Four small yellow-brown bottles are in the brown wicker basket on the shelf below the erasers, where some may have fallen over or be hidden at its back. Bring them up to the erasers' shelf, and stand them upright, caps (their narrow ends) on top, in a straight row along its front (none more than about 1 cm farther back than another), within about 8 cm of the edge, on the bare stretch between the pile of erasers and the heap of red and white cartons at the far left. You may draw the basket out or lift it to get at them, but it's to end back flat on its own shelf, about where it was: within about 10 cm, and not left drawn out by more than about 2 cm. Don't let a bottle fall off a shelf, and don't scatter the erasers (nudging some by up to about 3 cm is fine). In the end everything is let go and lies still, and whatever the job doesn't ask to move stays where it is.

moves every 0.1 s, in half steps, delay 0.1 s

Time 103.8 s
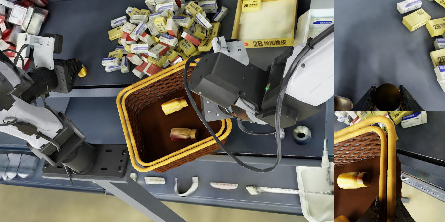C554 R462660356448563558584548523013 L379669402529561574593500463024

L504502497
L502502497
hold
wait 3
L499502497499500502518
L501502498499500502518
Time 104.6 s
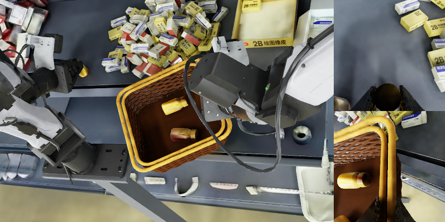C554 R462660356448563558584548523013 L380669402530561574593499463024

L500500500499500502516
L496498503
L495496504
L495496504
L487480486
L478466465
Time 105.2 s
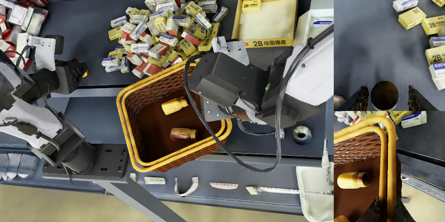C554 R462660356448563558584548523013 L380669401531561573593498462040

L497448448497508505500
L527436439492520507500
L569448442483534509500
L593466444476538507500
L581490453475530504500
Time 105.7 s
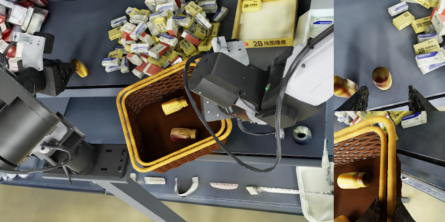C554 R462660356448563558584548523013 L382659394530564571590506456040

L569494454472524510500
L561492456472522514500
L548486467477516512500
L541484463478514515500
L541484459476512519500
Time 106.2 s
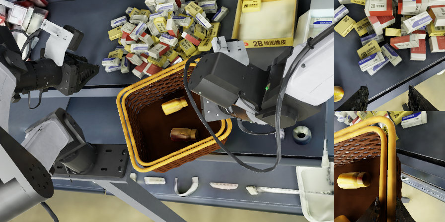C554 R462660356448563558584548523013 L399656386541574554575506434040

L532486467480510516500
L529482464480510519500
L527482460478508522500
L522480469485508519500
L518478467486506522500
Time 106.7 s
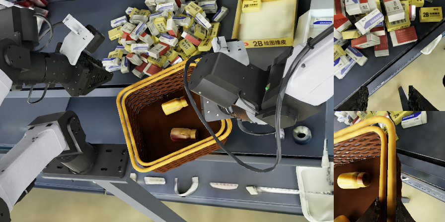C554 R462660356448563558584548523013 L410653377542583537559505420040

L516482463484504525500
L532476451483516530500
L529478452482514533500
L526486457481508538500
L526488462484506541500
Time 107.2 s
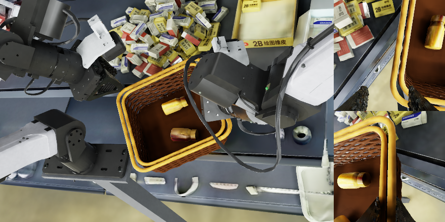C554 R462660356448563558584548523013 L420649365536591519539503408040

L531488469486504542500
L535486474490502543500
L541488484491500541500
L542492491494500536500
L536494497496498532500
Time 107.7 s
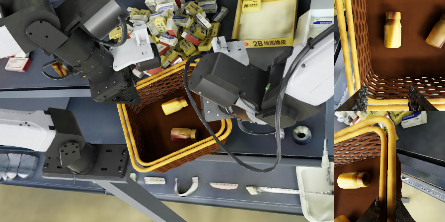C554 R462660356448563558584548523013 L430648356513599502524499403040

L525502505499496522500
L516510509503494515500
L507516513503494511500
L508514514504496509500
L512516516505498507500
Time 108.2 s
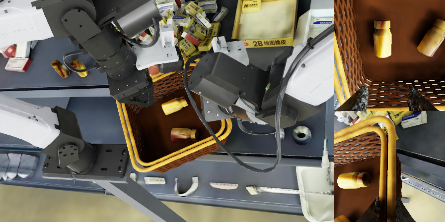C554 R462660356448563558584548523013 L435650354502600498524497403040

L516516516505498507500
L518516517504498505500
L520516518504498505500
L516512516506498501500
L514508517506498501500
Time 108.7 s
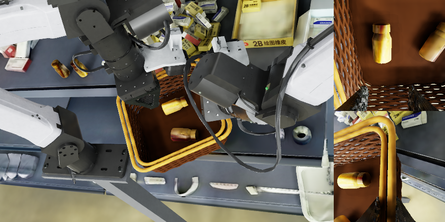C554 R462660356448563558584548523013 L436653354499600496524497403040

L510504515506498501500
L507504513505498503500
L507504513505498503500
L507504513505498503500
L507502513506498501500
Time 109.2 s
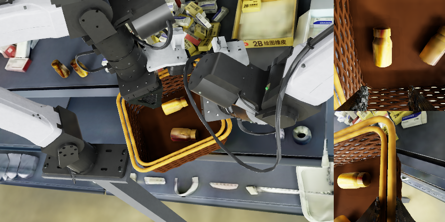C554 R462660356448563558584548523013 L437654355498600496524497403040

L506498510506498501500
L505496507
L504496505
hold
hold
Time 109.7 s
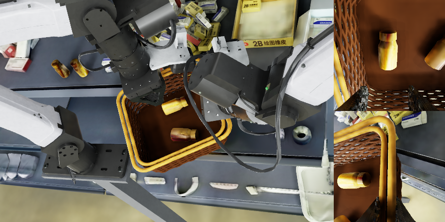C554 R462660356448563558584548523013 L437654356498600499525500403040

hold
hold
L505522498
L510540499
L510540499
L504548500
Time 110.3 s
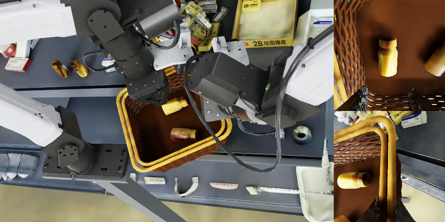C554 R462660356448563558584548523013 L439656357498600500524500403040

L503546502
L501546503
L499542502
L496530503
L495528502
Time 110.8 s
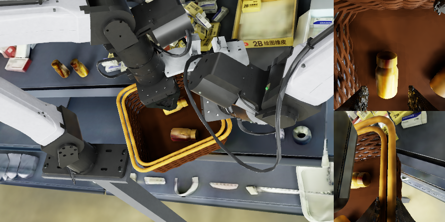C554 R462660356448563558584548523013 L441662357499600500524500403040

L493528501
L491532500
L491532500
L491532500
L491526500
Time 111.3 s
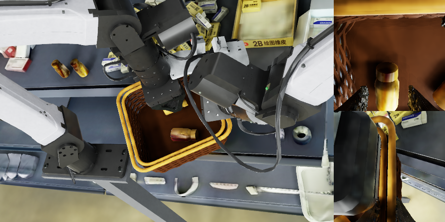C554 R462660356448563558584548523013 L443665358499600500524500403040

L488520498
L486516497
L483516497
L483516497
L481514496
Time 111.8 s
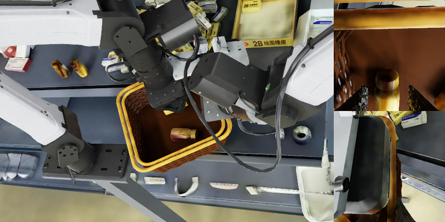C554 R462660356448563558584548523013 L444666358500600500524500403040

L485510498
L491506500
L496502500
hold
hold
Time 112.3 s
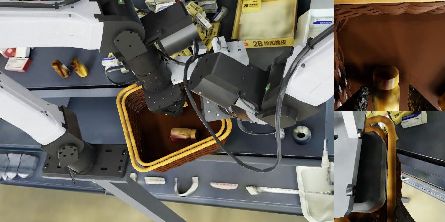C554 R462660356448563558584548523013 L442668357498600499524500403040

hold
hold
L500500500498500499460
L500500500498500499460
L500500500498500499477
L502500501498502499477
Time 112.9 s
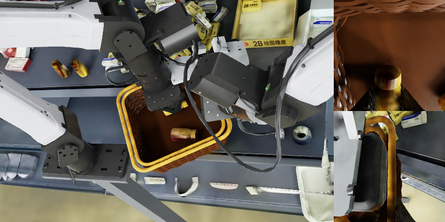C554 R462660356448563558584548523013 L441668357497600499525500403024

L503500499498502499477
L492476498
L482454495
L466418490
L457386487
L446380490506498490490
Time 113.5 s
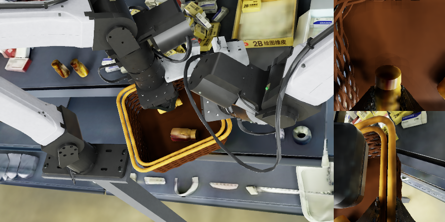C554 R462660356448563558584548523013 L439665357497600499524500403024

L430392493510494483490
L429430504514490476490
L440460517517488470490
L454492529518486471490
L470502538520488468490
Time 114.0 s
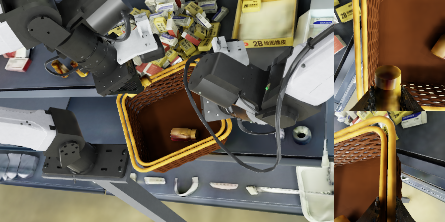C554 R462660356448563558584548523013 L430647359517598509532503405024

L490500551524488461490
L503494561528488454490
L512488569530488450490
L516482573530490450490
L516472582533492450490
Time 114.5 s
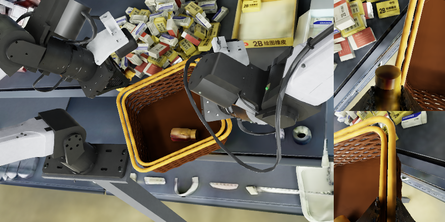C554 R462660356448563558584548523013 L421651369531591526549507413024

L513464587535494449490
L507458591540494449490
L502452591543496451490
L512450569538506461490
L504446566540506465490
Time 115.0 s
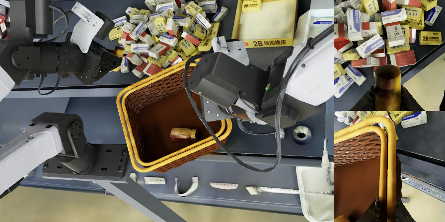C554 R462660356448563558584548523013 L415652384544578545567504426024

L493442567543504464490
L487450561538502469490
L479450559539502471490
L473450556539504471490
L468452553538500473490
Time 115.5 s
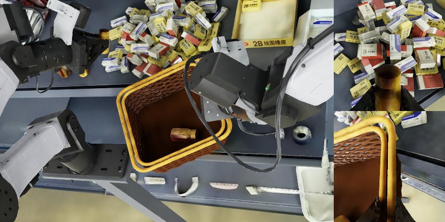C554 R462660356448563558584548523013 L408648395551562560575503433024

L459454548540500477490
L454454545542500478490
L446454543541498479490
L439458539541496484490
L439458532542498487490
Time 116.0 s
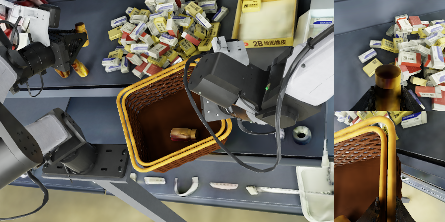C554 R462660356448563558584548523013 L394647403549547574584499445024

L432462528541496488490
L456462521537502495490
L456464517535502499490
L447468514533500498490
L427478512531494497490
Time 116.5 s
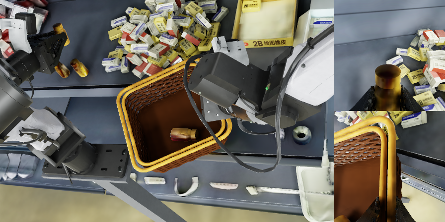C554 R462660356448563558584548523013 L380647407543534583589497455024

L449476510528498499490
L449472509528498504490
L441474508528498504490
L424484506525492500490
L443478507521496503490
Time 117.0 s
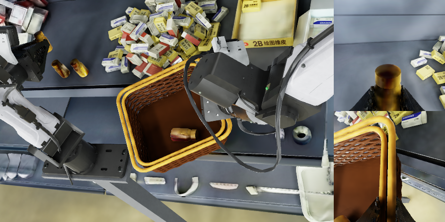C554 R462660356448563558584548523013 L366650407535526590594495465024

L440472510524498506490
L430474511524496506490
L414488507521492503490
L437482506520496504490
L441490511519498506490
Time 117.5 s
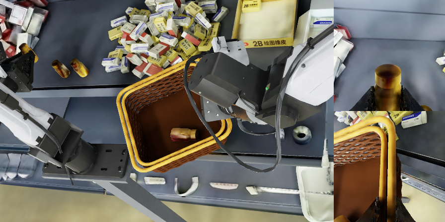C554 R462660356448563558584548523013 L353654407525521594597494475024

L447498514518500508490
L442508514516498504490
L449502513517498507490
L464498515516502509490
L480496516515504510490
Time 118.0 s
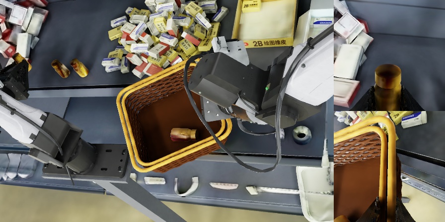C554 R462660356448563558584548523013 L343661407520518596598494481024

L489496517513506510490
L494494515511506509490
L494494515510506506490
L497496514509506505490
L498500515507506504490
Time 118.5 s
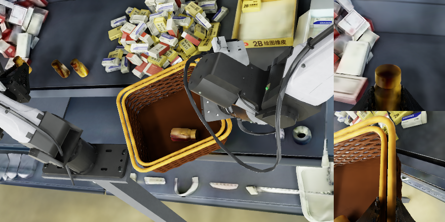C554 R462660356448563558584548523013 L341664408518516597598496483024

L499500518507508504490
L497496517507508504490
L498492515507506504490
L500488512507506504490
L500488512507506504490
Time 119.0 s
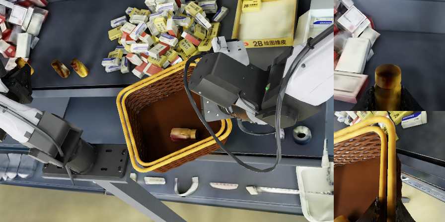C554 R462660356448563558584548523013 L341666409518515597598497482024

L503488511505506503490
L504490509503506502490
L502490508503506502490
L502492505503504502490
L503494504
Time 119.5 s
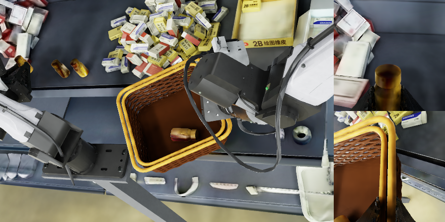C554 R462660356448563558584548523013 L341666410519514597598498481024

L504496500
L504498500
hold
hold
hold
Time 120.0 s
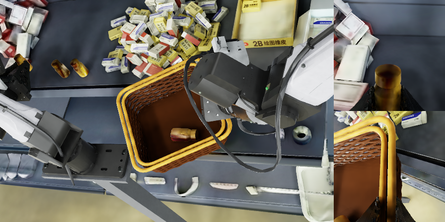C554 R462660356448563558584548523013 L341665411520513597598499480024

L500512500
L500520500
L500524500
L499520502
L496514503
L496514503
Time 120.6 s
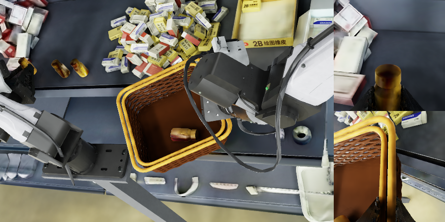C554 R462660356448563558584548523013 L341669410520513597598497480024

L497514501
L497512501
L497506501
hold
hold
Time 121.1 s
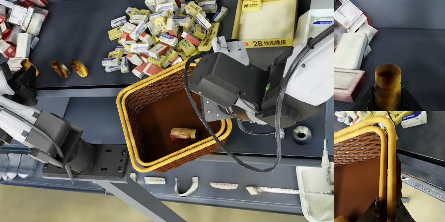C554 R462660356448563558584548523013 L341671411521512597598498479024

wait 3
L498502499500500500516
L500502500500500500516
L500502500498500499514
hold
hold
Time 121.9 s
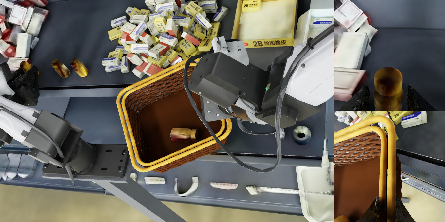C554 R462660356448563558584548523013 L341671411521512597598498479038

hold
L494492474
L487482449
L506446448500506504500
L528418458499512506500
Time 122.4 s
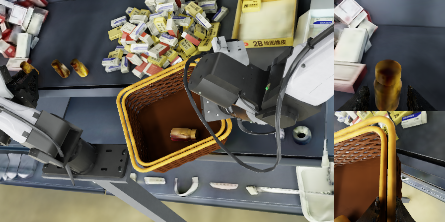C554 R462660356448563558584548523013 L340670407520514597598498480038

L578412495493524505500
L612424521487530499500
L623454530482530495500
L614482522479522493500
L598498513479514493500
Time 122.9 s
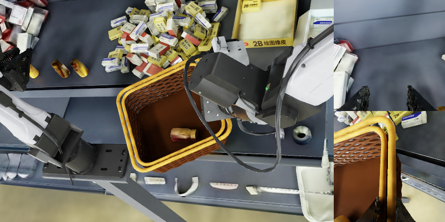C554 R462660356448563558584548523013 L353652410534518592593509464038

L566506505481506494500
L562502505484506496500
L567502503483506497500
L587502505482510499500
L564502501485506498500
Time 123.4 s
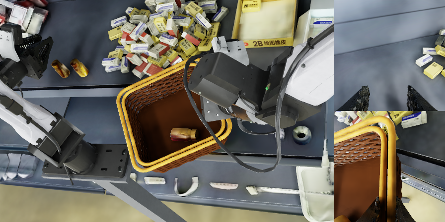C554 R462660356448563558584548523013 L369651412544526586588507453038

L559504496487504499500
L566508493484504500500
L587508491483510502500
L558504494486506501500
L554510489486504501500
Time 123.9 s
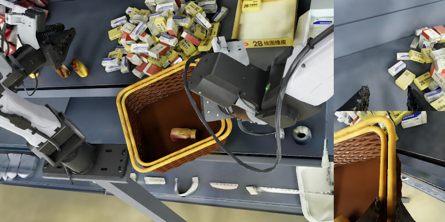C554 R462660356448563558584548523013 L385649413552531579581509442038

L560514483483504502500
L582510477484510505500
L556508481487504502500
L550514475485504503500
L555518471483504506500
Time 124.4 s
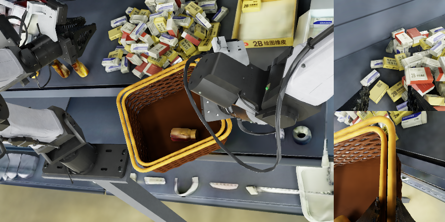C554 R462660356448563558584548523013 L399649411559537572574510434038

L573514463483512509500
L551514471485506506500
L543518464482504508500
L547520457481506510500
L561514447483514514500
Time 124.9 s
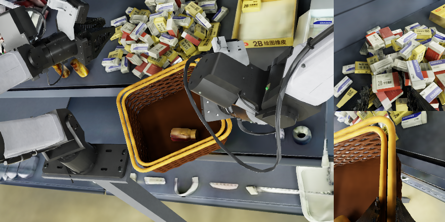C554 R462660356448563558584548523013 L412649405565545562565510425038

L538510464487506511500
L531512460486506513500
L532504454487508516500
L540496449489514517500
L538488443489516519500
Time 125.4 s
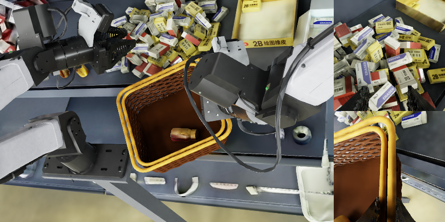C554 R462660356448563558584548523013 L424652394569554548552509415038

L531490440487516523500
L524492445491512520500
L517492441490514522500
L513492436489514524500
L509488448491512520500
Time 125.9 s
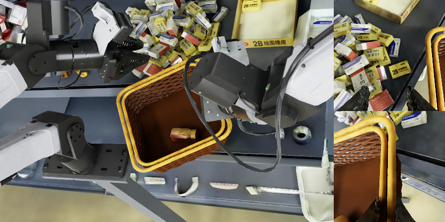C554 R462660356448563558584548523013 L433650380569566530533509406038

L506486444492514523500
L503488437493516526500
L501488448495512522500
L496488445494512524500
L492490441493514526500
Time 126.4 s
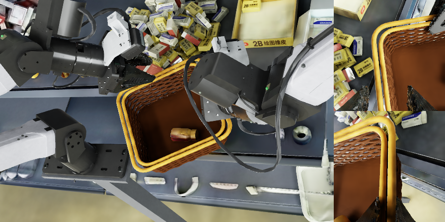C554 R462660356448563558584548523013 L437648366564576514512508401038

L493488455496510520500
L491490451497512521500
L487494445494516527500
L492496432495524529500
L492500441496518528500
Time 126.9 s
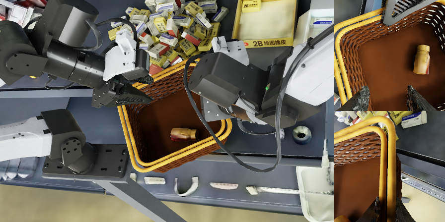C554 R462660356448563558584548523013 L438646352554584499492505400038

L490506456498510524500
L495514476499502518500
L501516494501496510500
L506516501503492506500
L508516502503492502500
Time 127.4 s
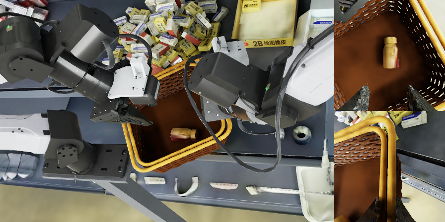C554 R462660356448563558584548523013 L437649343542590490478499402038

L510518503503494502500
L510520506504494500500
L513520505504494500500
L513520505504494497500
L512516507504494497500
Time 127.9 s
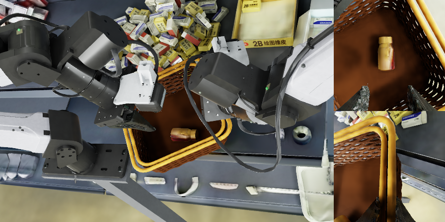C554 R462660356448563558584548523013 L438651341539592489477498403038

L511512509504492497500
L510506510504492497500
L509506509504492497500
L508504511505492496500
L506504510505492496500
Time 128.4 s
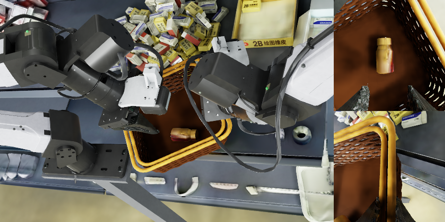C554 R462660356448563558584548523013 L439653341538592489477498403038

L504502509504494497500
L503500506
L503498504
hold
hold
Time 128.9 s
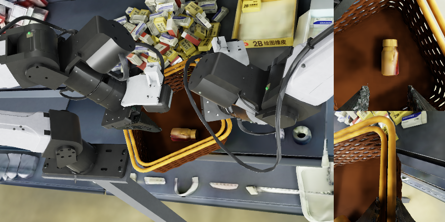C554 R462660356448563558584548523013 L439654342539592492480500402038

hold
hold
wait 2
L509520496
L517536491500498500500
L517536491
